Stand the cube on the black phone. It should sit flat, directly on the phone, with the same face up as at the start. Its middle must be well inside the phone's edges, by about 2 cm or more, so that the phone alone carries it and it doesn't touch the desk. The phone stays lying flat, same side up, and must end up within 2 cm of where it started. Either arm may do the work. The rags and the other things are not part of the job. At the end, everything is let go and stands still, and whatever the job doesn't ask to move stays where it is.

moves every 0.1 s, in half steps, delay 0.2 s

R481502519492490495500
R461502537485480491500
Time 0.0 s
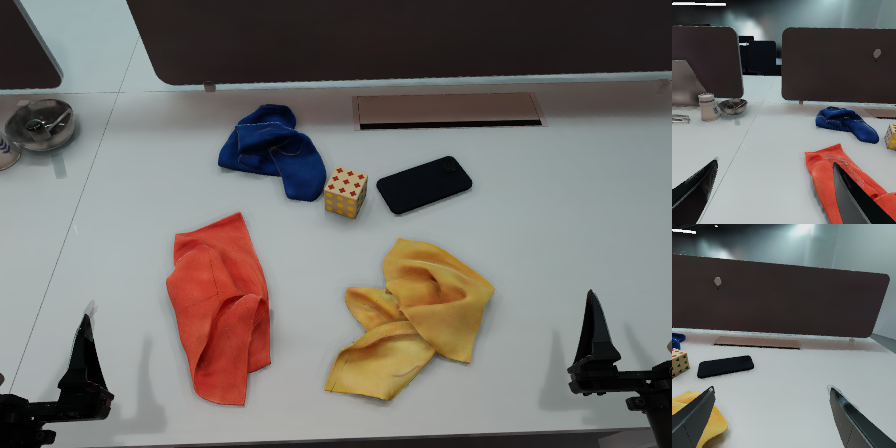C556 R574605297496498600600494504088 L426607289494499600600498506088

R434496560479466485500
R417490574479456483500
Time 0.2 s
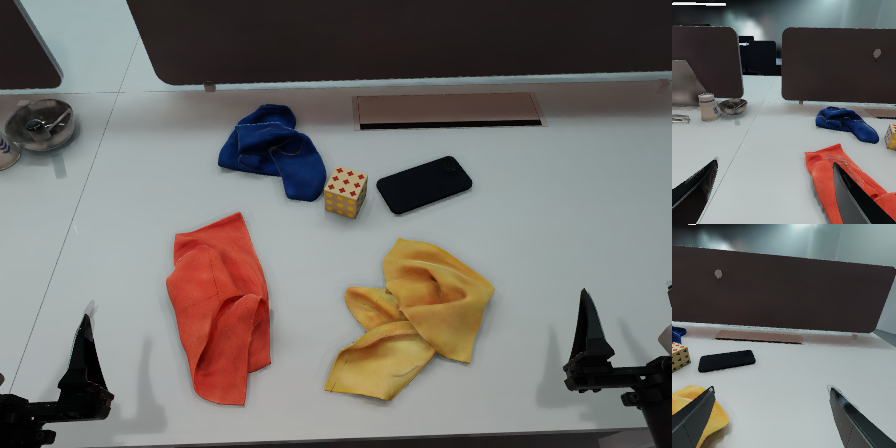C556 R573607299493504600600493507088 L426607289494499600600498506088

R410498582475452480500
R410504582475450480500
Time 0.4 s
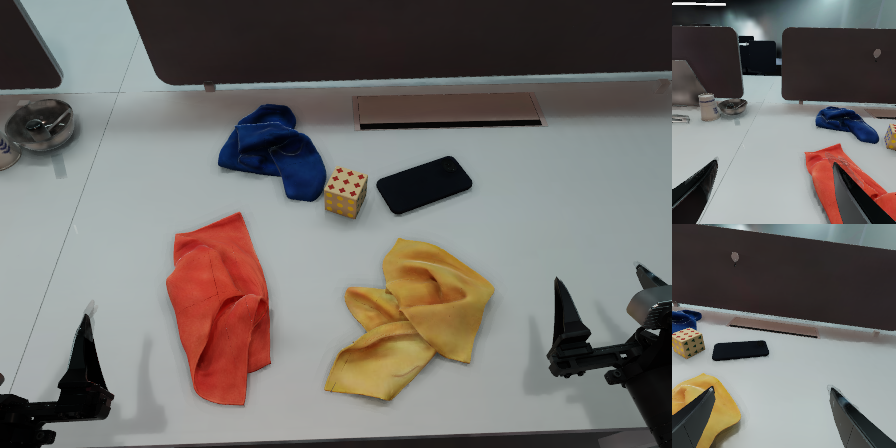C556 R565608307479518596597489523088 L426607289494499600600498506088

R412510580473450478500
R412522578469450478500
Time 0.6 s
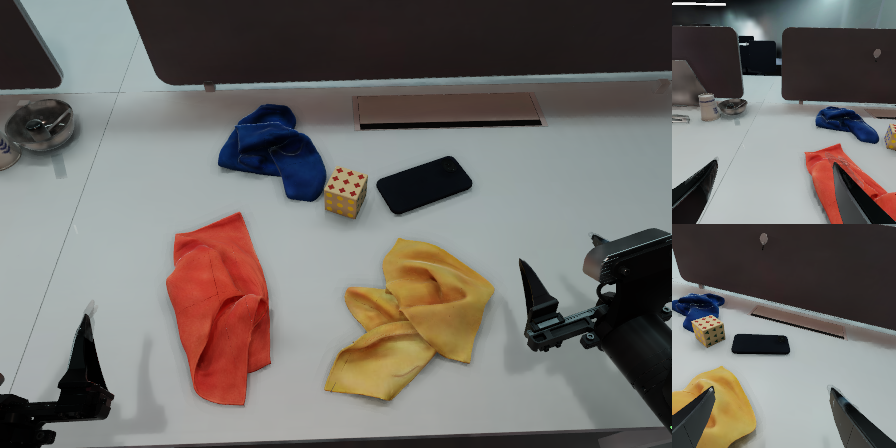C556 R559609313469526592593487535088 L426607289494499600600498506088

R413530574467450478500
R413536572465450478500
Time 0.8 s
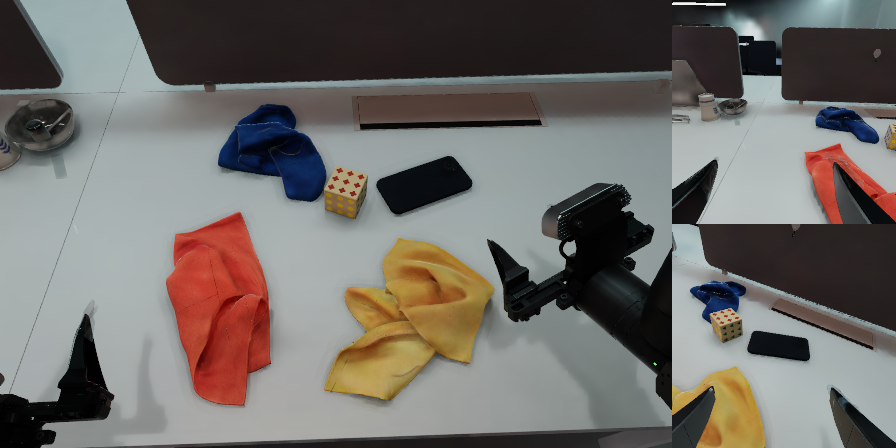C556 R549611324455539580583485553088 L426607289494499600600498506088

R415540568465450478500
R415542564465450480500
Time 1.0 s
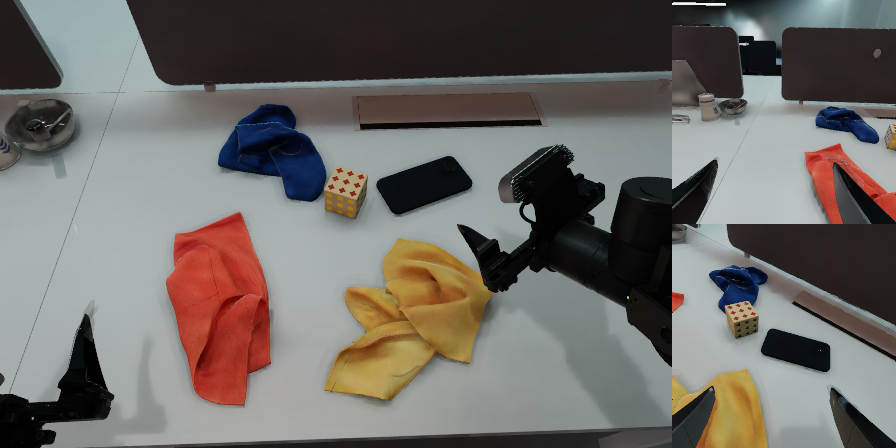C556 R541614332447551568573487567088 L426607289494499600600498506088

R418548560463450479500
R418550556463450479500
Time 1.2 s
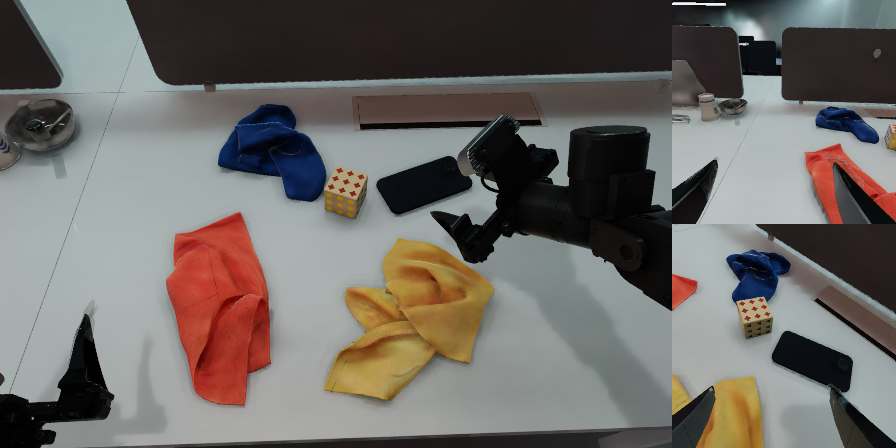C556 R533618340442561553562490578088 L426607289494499600600498506088

R425552545471460484500
R431552535477470488500
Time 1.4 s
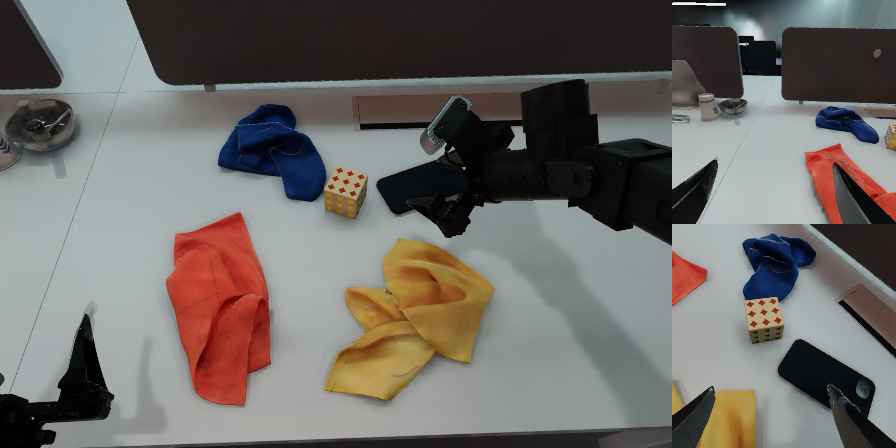C556 R525622349440570537549496587088 L426607289494499600600498506088

R446540522486482495500
R459528513494490500500
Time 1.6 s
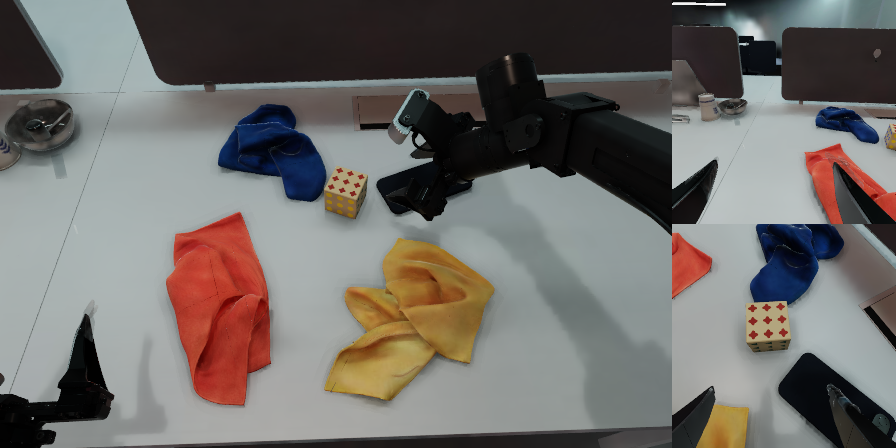C556 R520626352440575529542499591088 L426607289494499600600498506088

R476512506
R482504503
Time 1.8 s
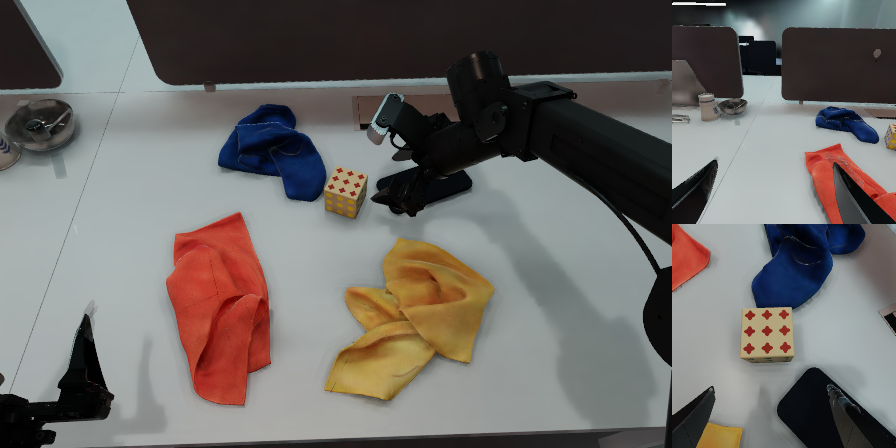C556 R516631355440577523538502592088 L426607289494499600600498506088

R490498501
R492494499
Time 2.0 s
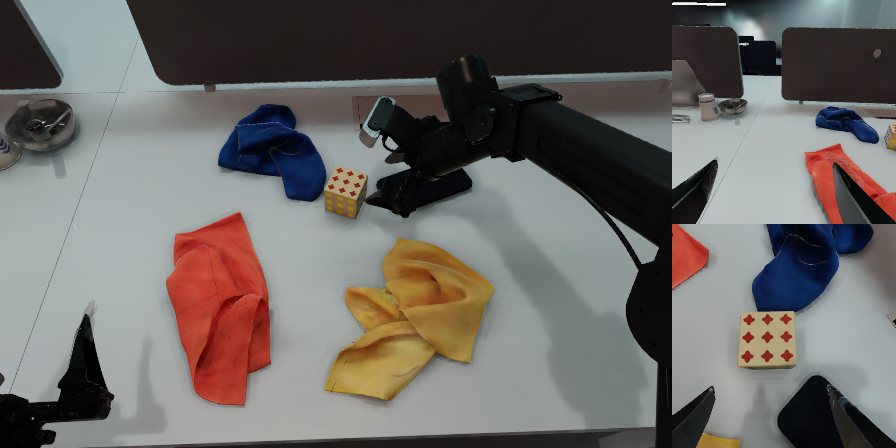C556 R514633355440577522537502593088 L426607289494499600600498506088

R494492498
R496492498
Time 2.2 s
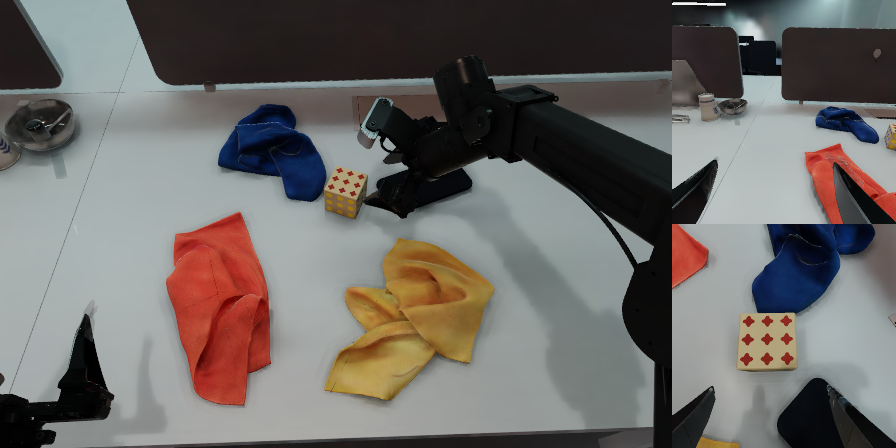C556 R514633356440577522537502593088 L426607289494499600600498506088

R496492498
R496492498
R496494498
R496494498
R496494498
R496492498
R496492498
R496494498
R496494498
R496494498
R478512502
R461528507
R447548510498496502500
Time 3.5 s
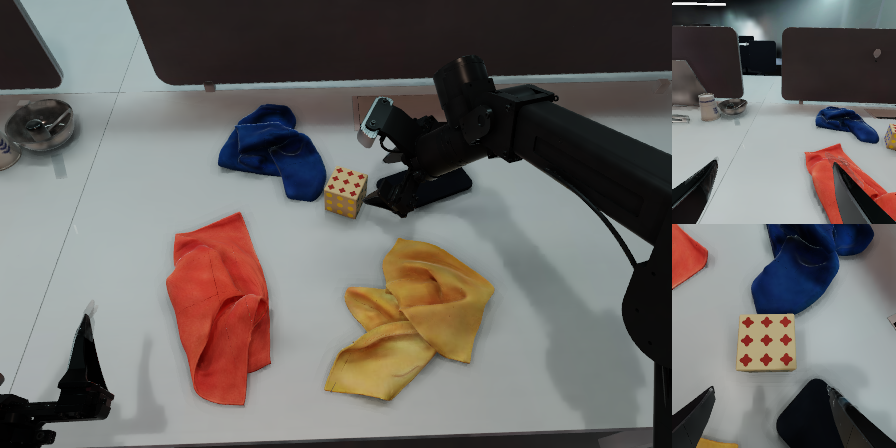C556 R513633356440576522537502593088 L426607289494499600600498506088

R447556514
R461544515
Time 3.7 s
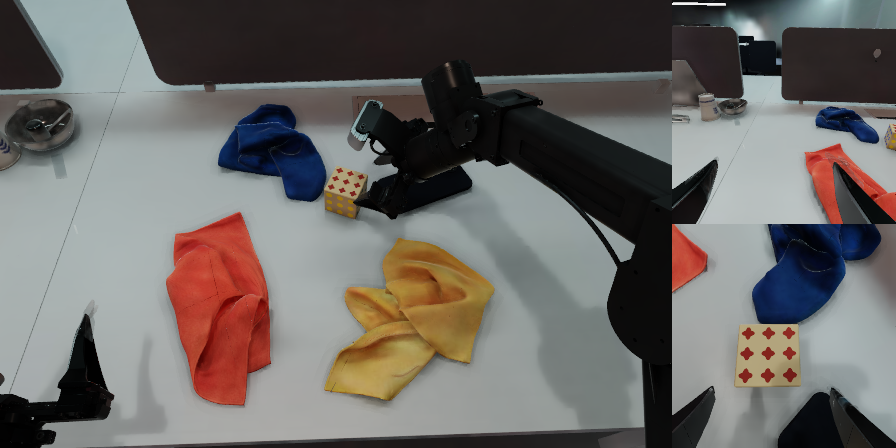C556 R509637357439576521535502594088 L426607289494499600600498506088

R475532512
R485516511
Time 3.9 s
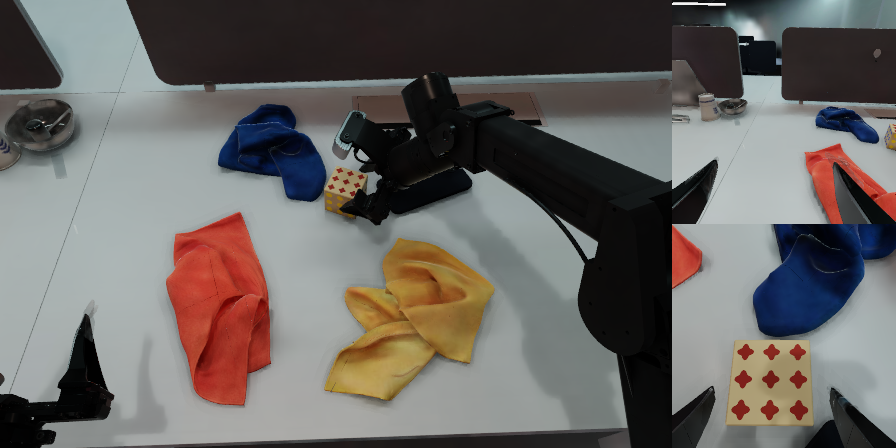C556 R504642358438576519534504594088 L426607289494499600600498506088

R491510509
R496506506502502498460
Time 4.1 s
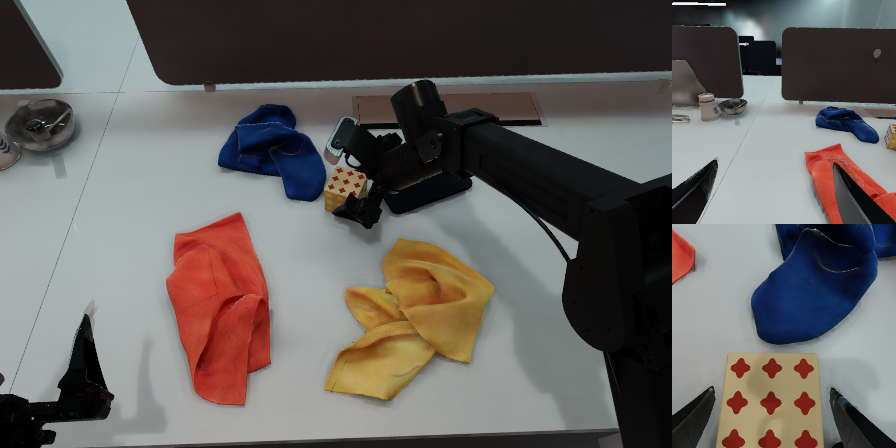C556 R502645358438576519534504594088 L426607289494499600600498506088

R500502504502502498460
R502502502500502498466
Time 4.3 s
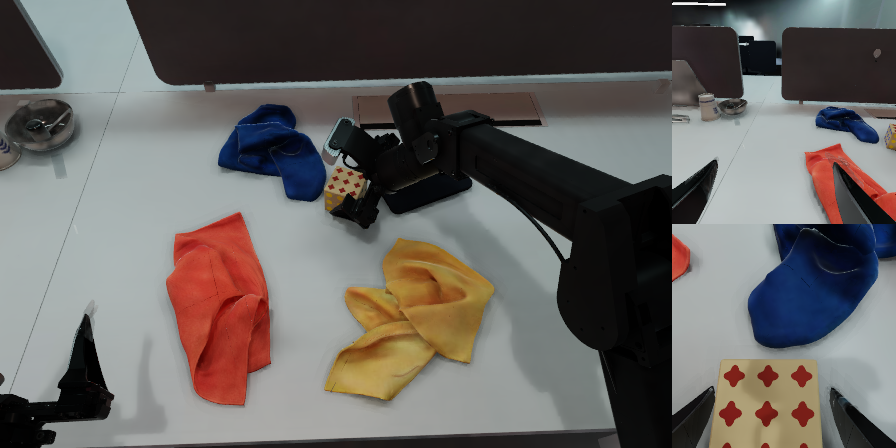C556 R501646359438576520534503594074 L426607289494499600600498506088

R502502502500502498485
R502502502500502498486
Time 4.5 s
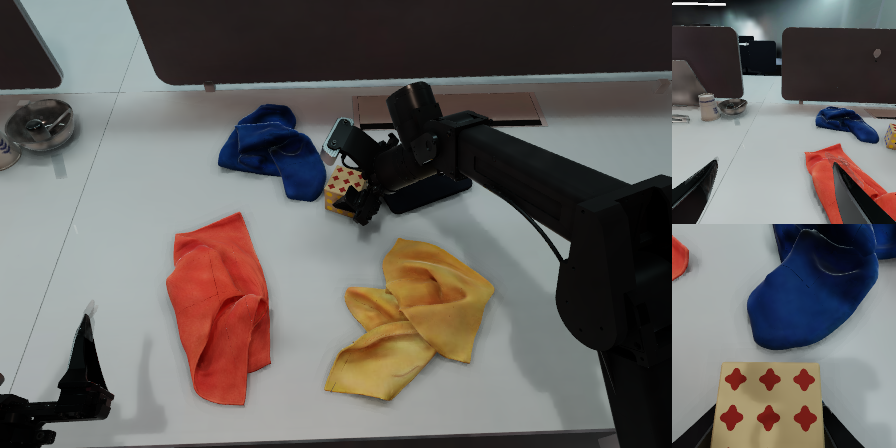C556 R501645359438576520534503594054 L426607289494499600600498506088

R502502502500502498486
R502502502500502498486
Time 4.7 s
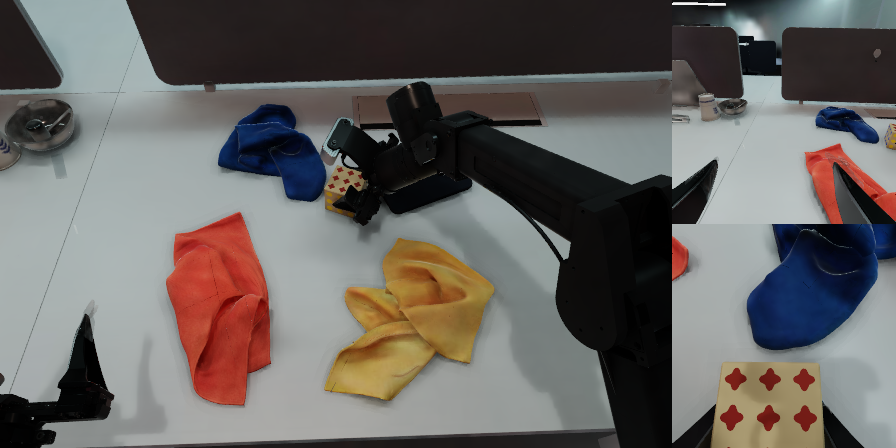C556 R501645359438576520535503594054 L426607289494499600600498506088

hold
hold
hold
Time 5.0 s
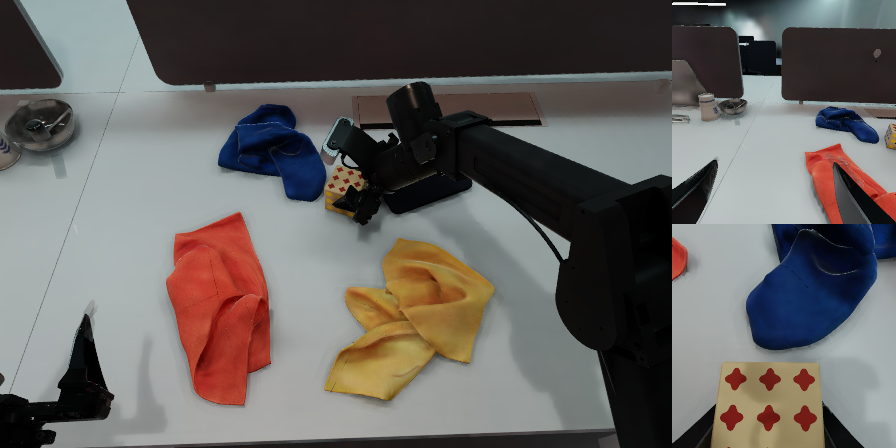C556 R501645359439576521535503594054 L426607289494499600600498506088

hold
R506480500
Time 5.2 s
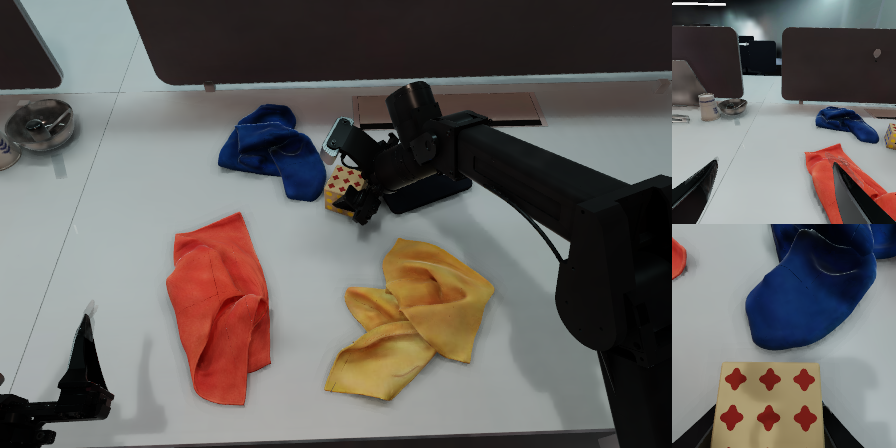C556 R501645359439576521535502594054 L426607289494499600600498506088

R510458503
R537434511500508502490
R565418521502518504490
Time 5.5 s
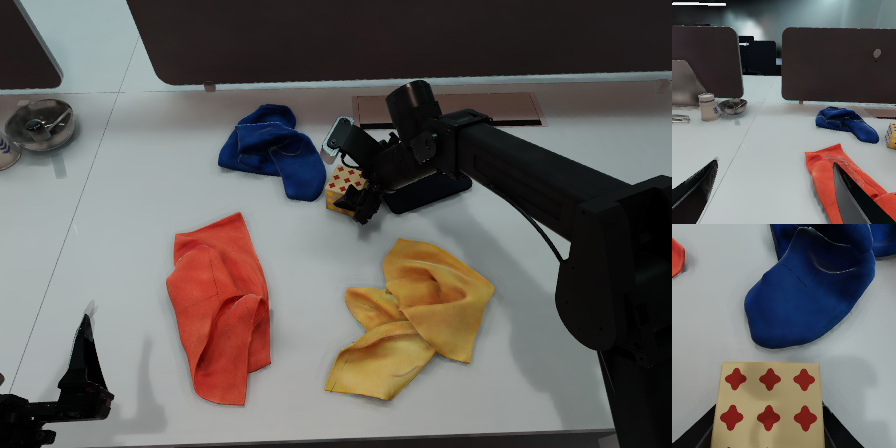C556 R502644359440578520536503593054 L426607289494499600600498506088

R594432533504524504490
R610458538502526502490
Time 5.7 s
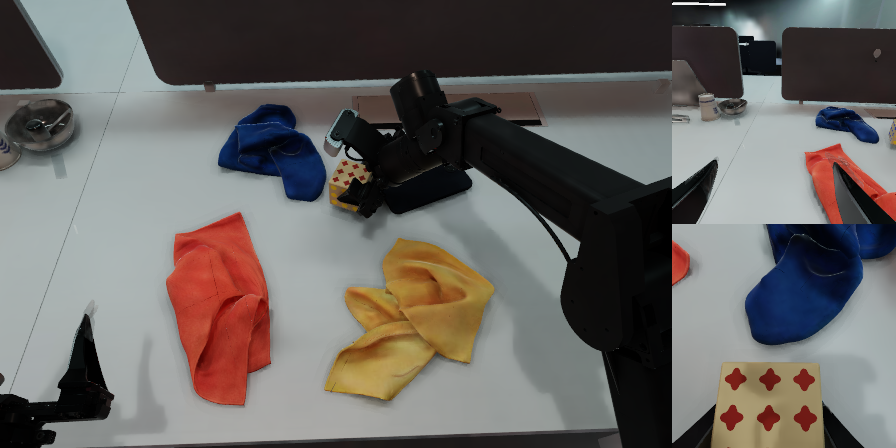C556 R506638361441577523540503592054 L426607289494499600600498506088

R600490529500522502490
R585502524500518502490
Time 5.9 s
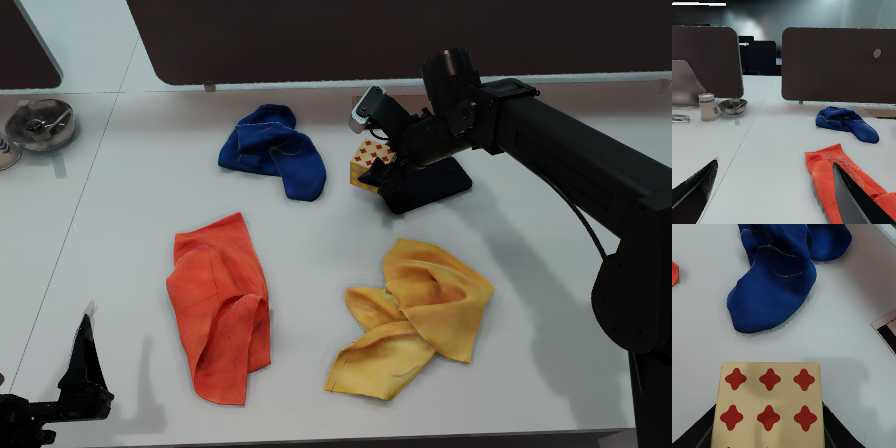C556 R517634365443577529548502588054 L426607289494499600600498506088

R555498518502512502490
R539496515504508502490
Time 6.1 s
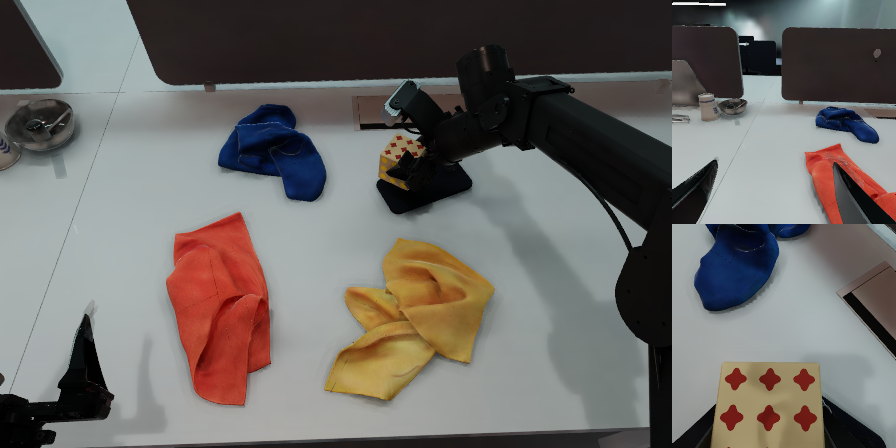C556 R525635367445578531553503585054 L426607289494499600600498506088

R525496510504504504490
R519496509504502504490
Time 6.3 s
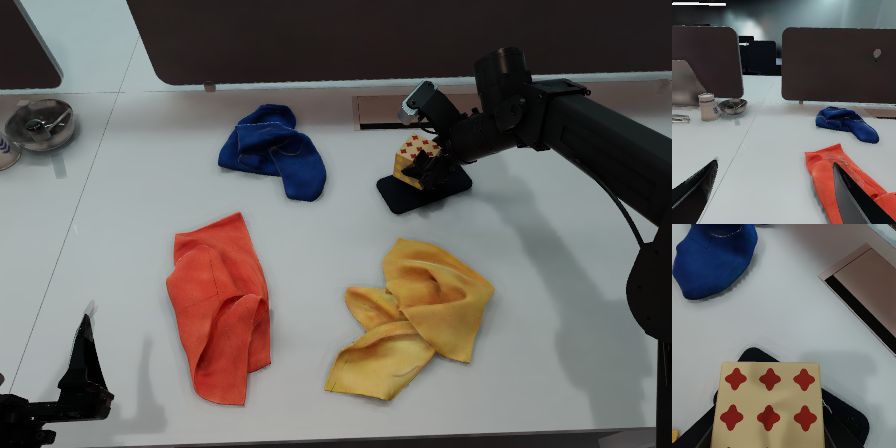C556 R530637368447578533556503582054 L426607289494499600600498506088

R512492507506500504490
R506492504
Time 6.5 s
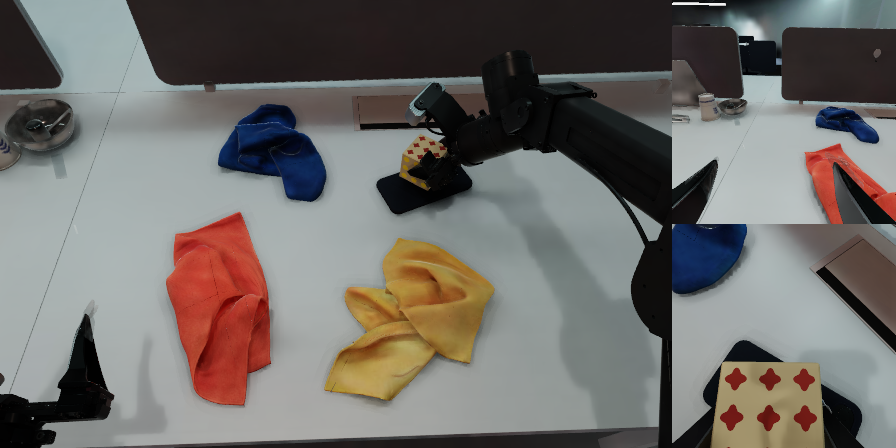C556 R533638369448578534558503581054 L426607289494499600600498506088

R500490500
R496486502
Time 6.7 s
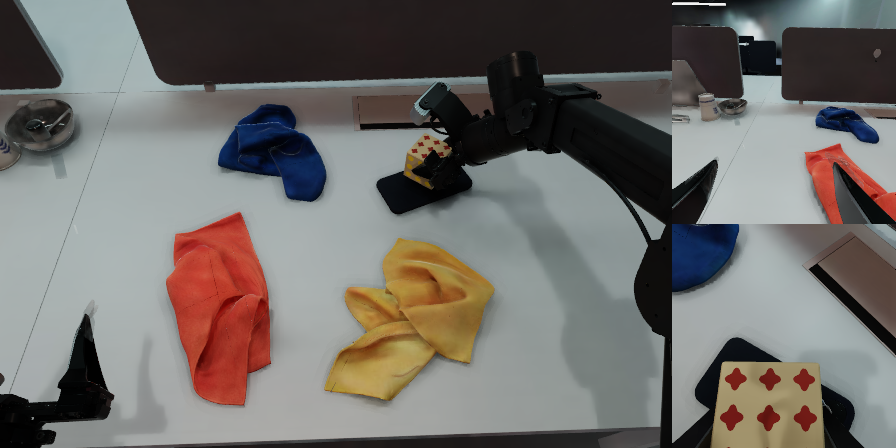C556 R534638369448578535559503581054 L426607289494499600600498506088

R496486500
R494486500
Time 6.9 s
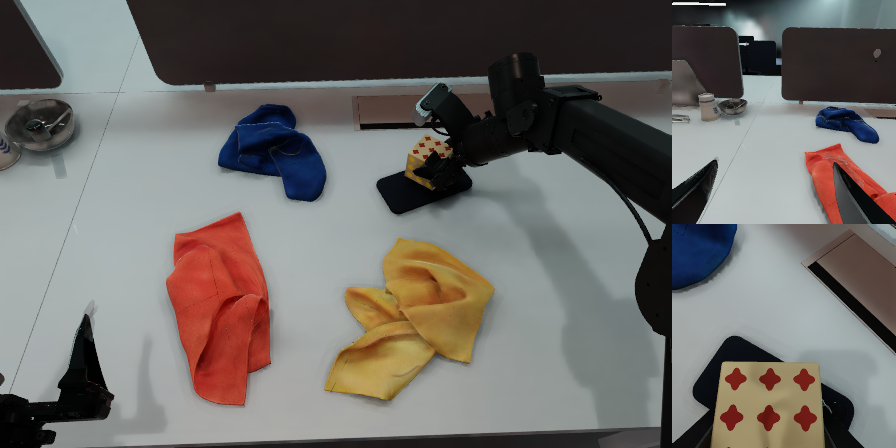C556 R534638370448578535559503581054 L426607289494499600600498506088

R494486500
R496486500
R494486500
R494486500
R494486500
R494486500
R494486500
R496488500
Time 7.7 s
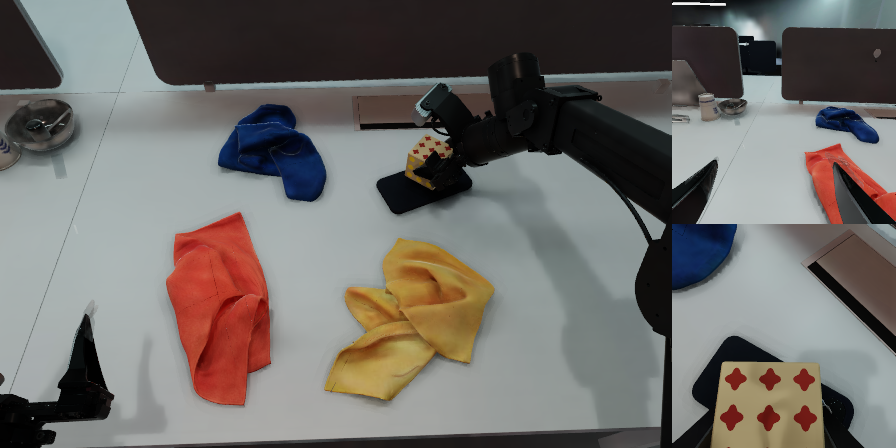C556 R534638370448578536559503581054 L426607289494499600600498506088

R498490500
R500494500
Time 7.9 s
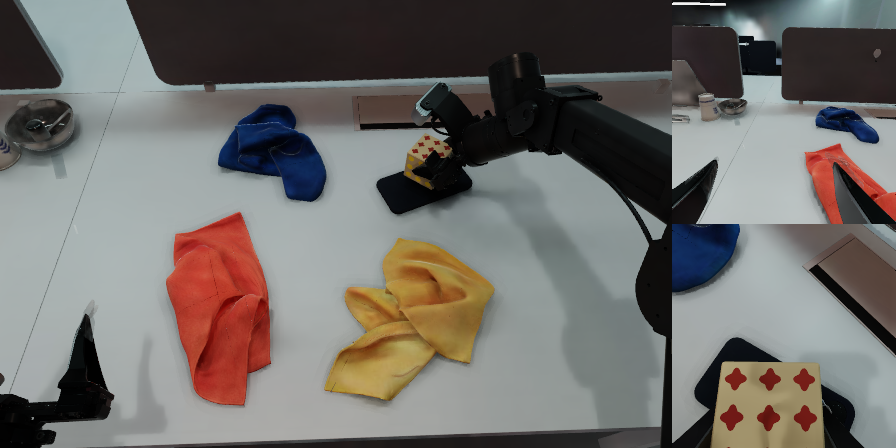C556 R534638370447577536558503581054 L426607289494499600600498506088

hold
hold
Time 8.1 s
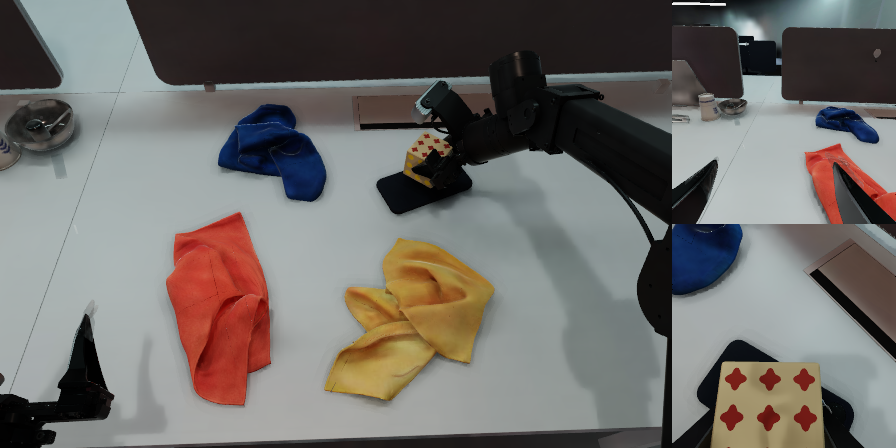C556 R534637370446576536558503581054 L426607289494499600600498506088

hold
R502512498
R504526498
R502532498
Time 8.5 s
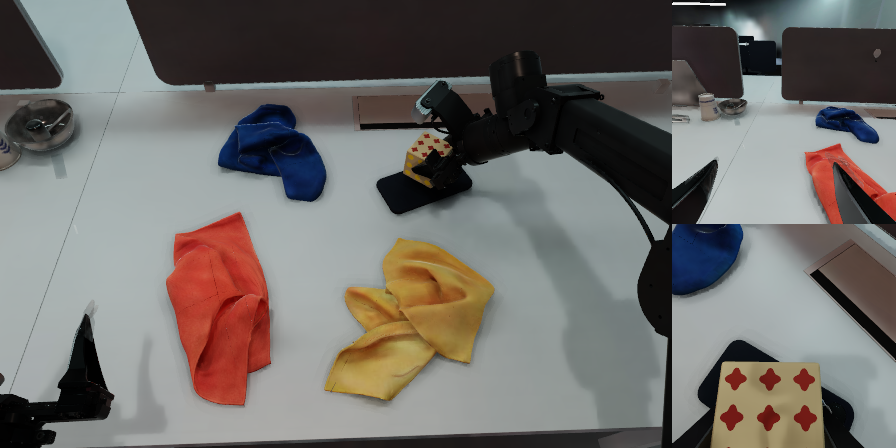C556 R534637369446576536558503582054 L426607289494499600600498506088

R502528502
R500522502
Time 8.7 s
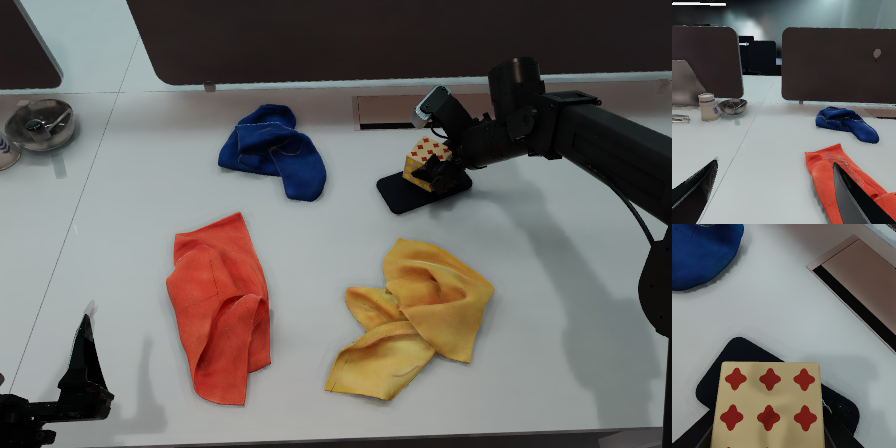C556 R534640369446576536558502582054 L426607289494499600600498506088

R500522500
R500520498
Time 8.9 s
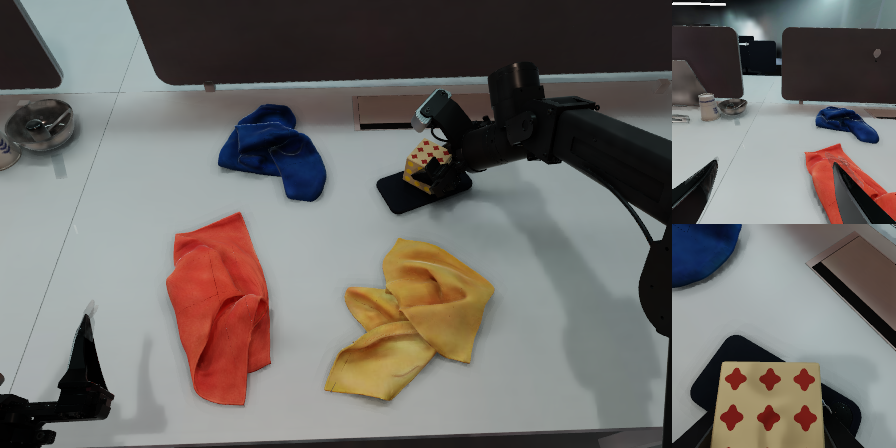C556 R534641369446576537558502582054 L426607289494499600600498506088

R500516500
R500512500
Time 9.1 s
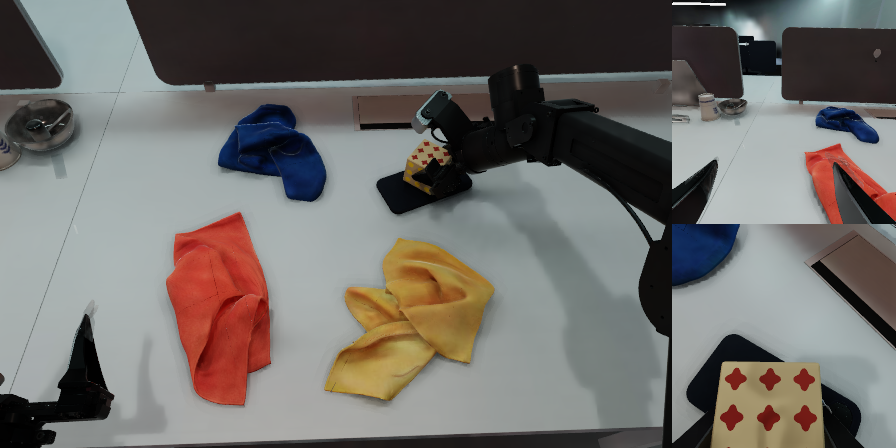C556 R534641369446576537558502581054 L426607289494499600600498506088

R500512500
R500512500
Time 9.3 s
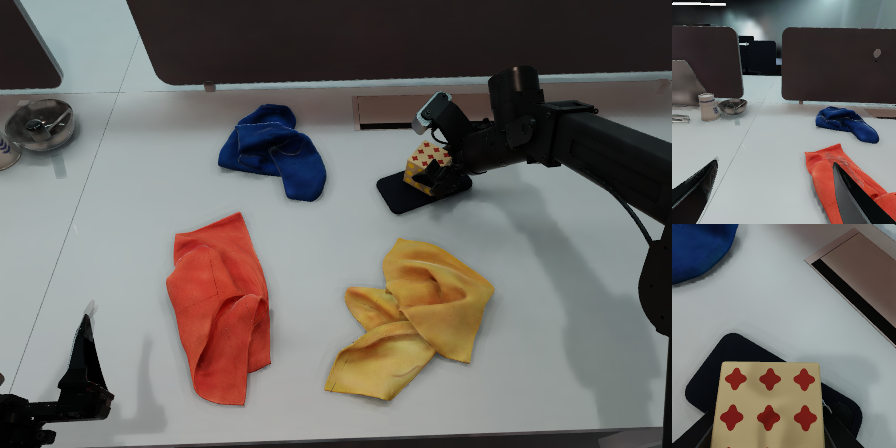C556 R534642369446576537558502581054 L426607289494499600600498506088

R500512500
R500510500
R500512500
R500512500
R500512500
R500512500
R500510500
R500506500
hold
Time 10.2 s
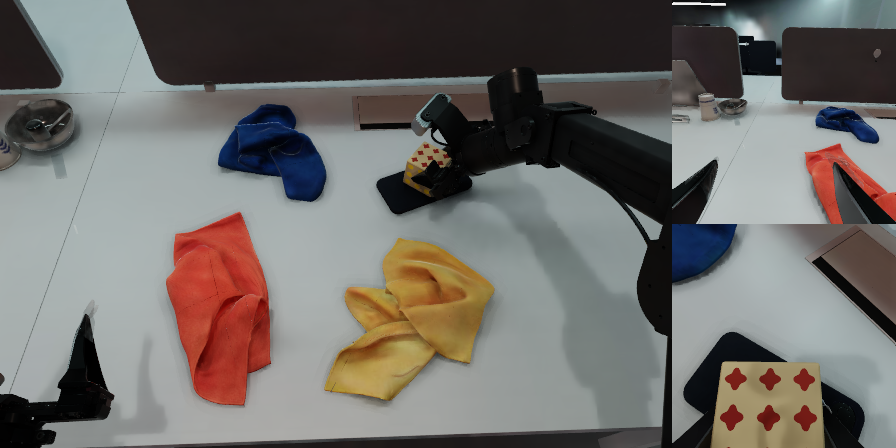C556 R534643369446576536558502581054 L426607289494499600600498506088

R500502500498500500534
R500500500498500500534
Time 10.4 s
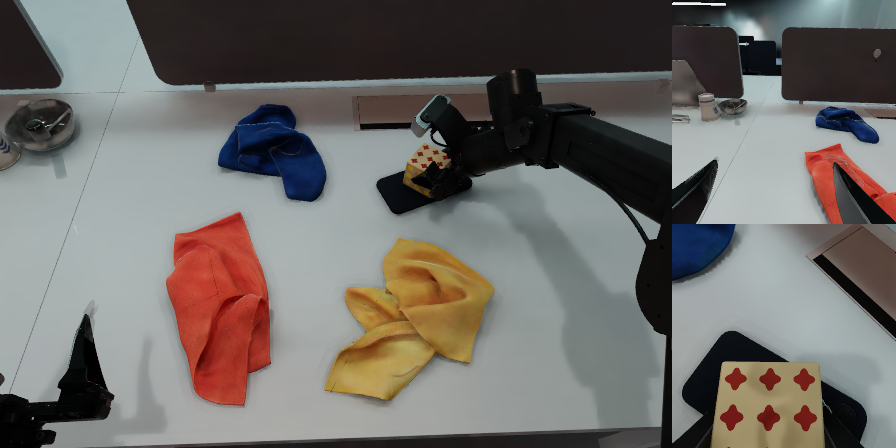C556 R534643369446576536558502581054 L426607289494499600600498506088

R502502498498500500525
R504504496498502498506
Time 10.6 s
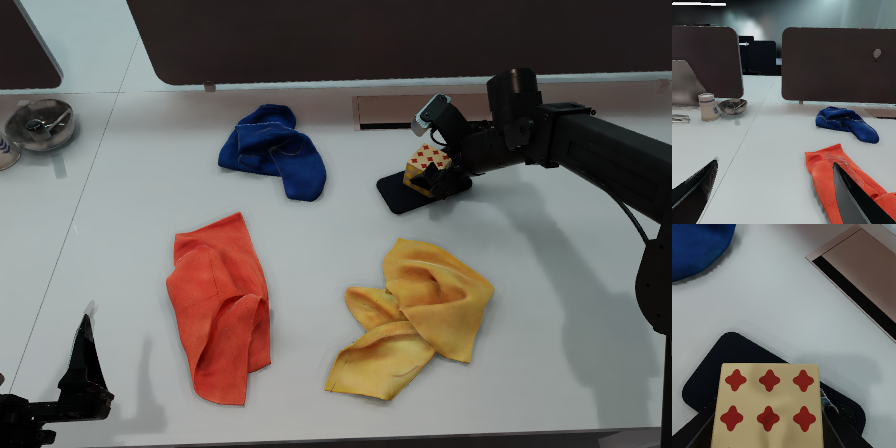C556 R534642370446576536558502582072 L426607289494499600600498506088

R517482485
R532462474
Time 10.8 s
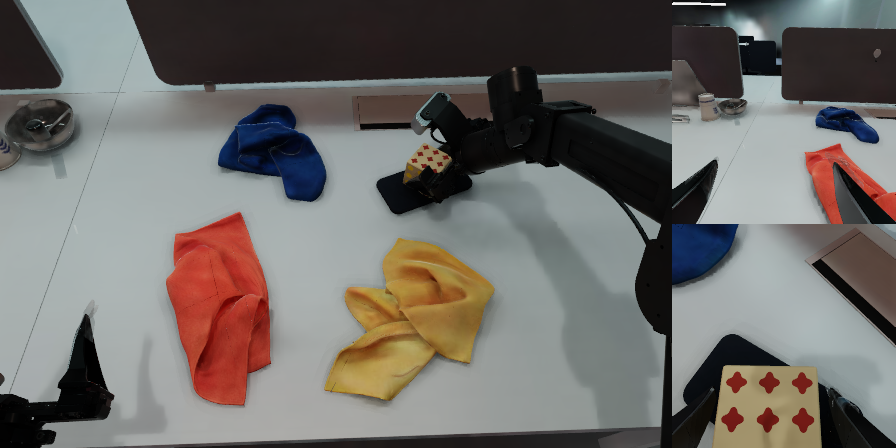C556 R534642370446576536558502582087 L426607289494499600600498506088

R546432467
R555420464
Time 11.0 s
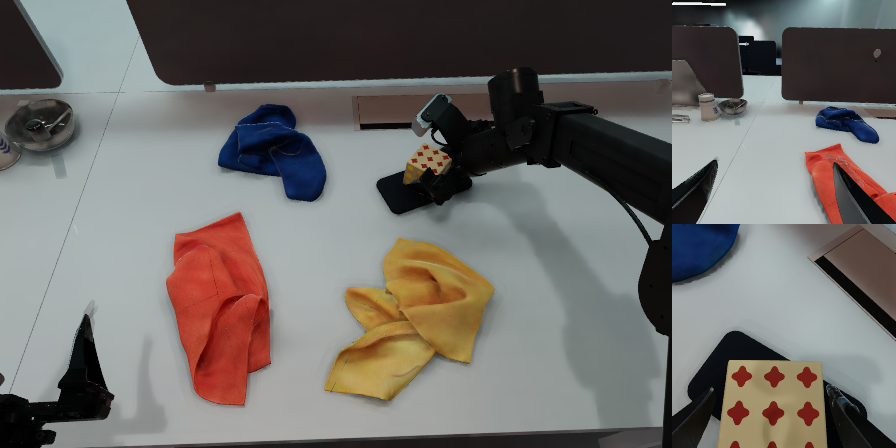C556 R535641368446576536558503582086 L426607289494499600600498506088

R543440465
R528462470
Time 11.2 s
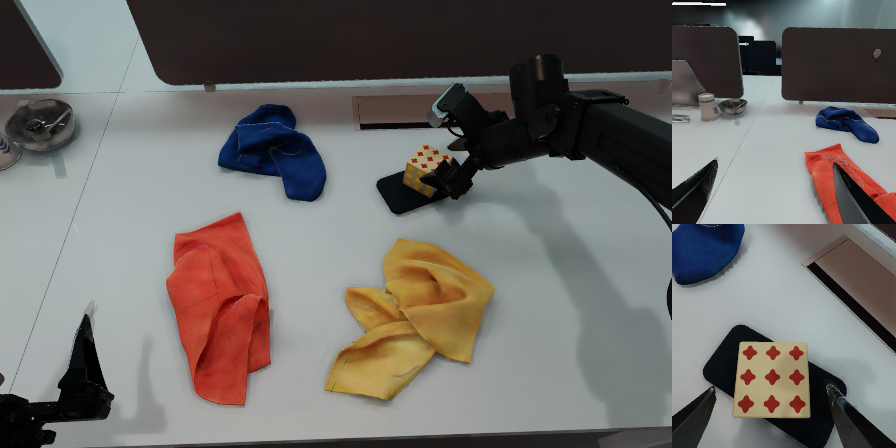C556 R541631365446575538558501581086 L426607289494499600600498506088

R515484479494498500500
R509490483
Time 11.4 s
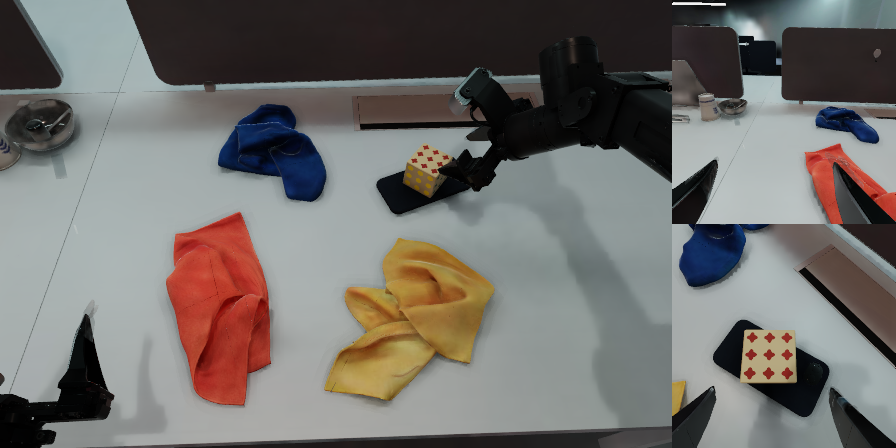C556 R545626363446575538559501581086 L426607289494499600600498506088

R505494490
R502494494
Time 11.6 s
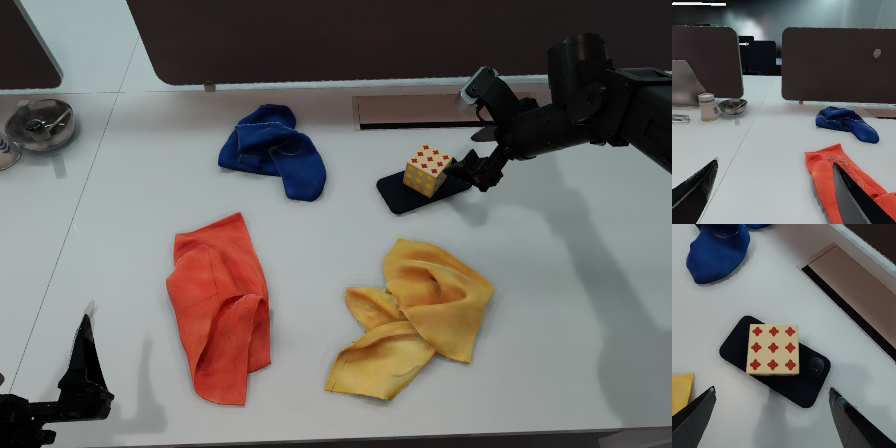C556 R545626362446576536558503582087 L426607289494499600600498506088

R500496496
R500496496
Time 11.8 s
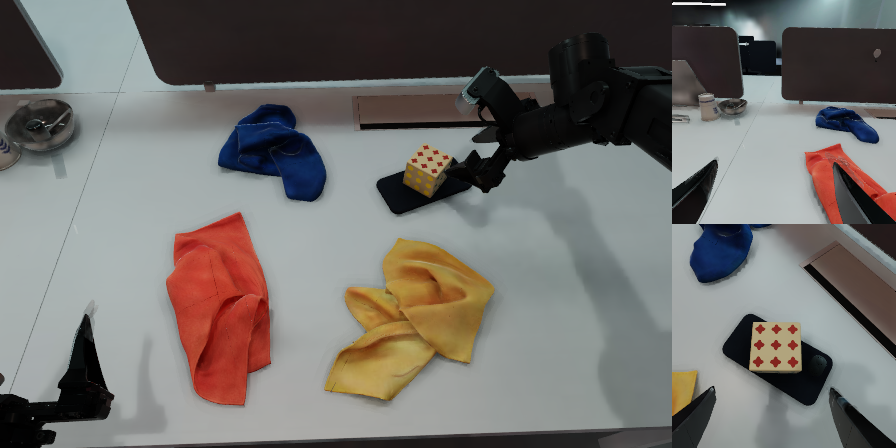C556 R545625362446576536558503582087 L426607289494499600600498506088

R502496496
R502496496
R500496496
R500496496
R500496496
R502496496
R502496496
hold
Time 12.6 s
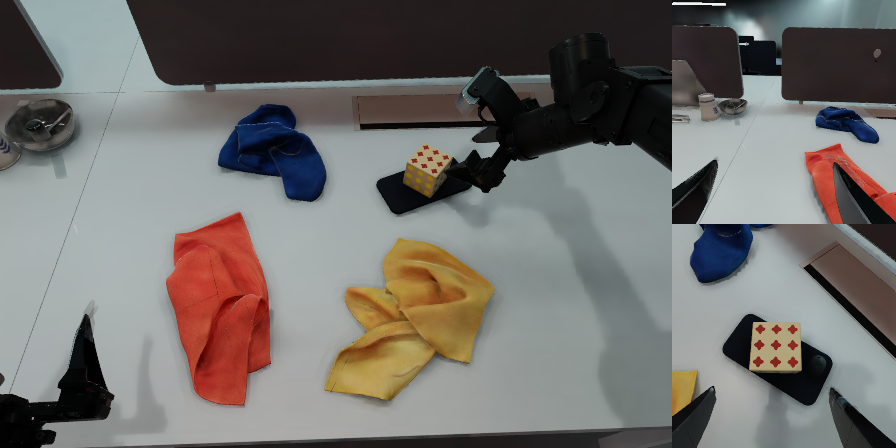C556 R545625361446576536558503582087 L426607289494499600600498506088

hold
hold
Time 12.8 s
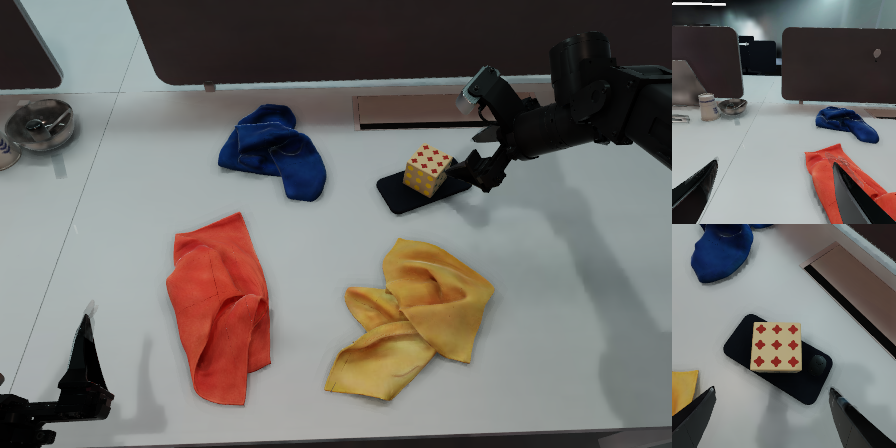C556 R545625361446576536558503582087 L426607289494499600600498506088

hold
hold
hold
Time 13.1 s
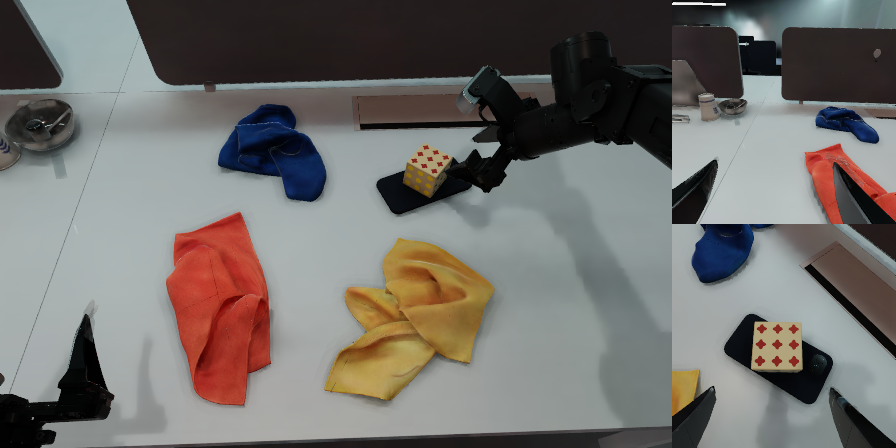C556 R545625361446576535558503582087 L426607289494499600600498506088

hold
hold
